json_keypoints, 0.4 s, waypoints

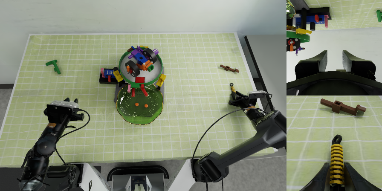R 374 -560 15, 88 6 -47, 5 -100 -4, 17. L 266 259 219, 89 -15 -42, 17 99 1, 27. Camera -3 1 868, 41 -4 -91, -4 -100 3
{"right": {"points": [267.8, -567.2, 71.5, 372.7, -541.3, 16.2, 374.6, -577.8, 14.8]}, "left": {"points": [158.9, 277.8, 269.1, 270.3, 282.8, 218.9, 262.2, 236.1, 218.5]}}

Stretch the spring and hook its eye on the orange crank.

{"right": {"points": [262.7, -559.4, 108.1, 368.3, -541.6, 53.1, 369.5, -561.5, 52.6]}, "left": {"points": [178.7, 254.4, 289.7, 286.2, 244.6, 231.9, 275.5, 198.4, 240.0]}}
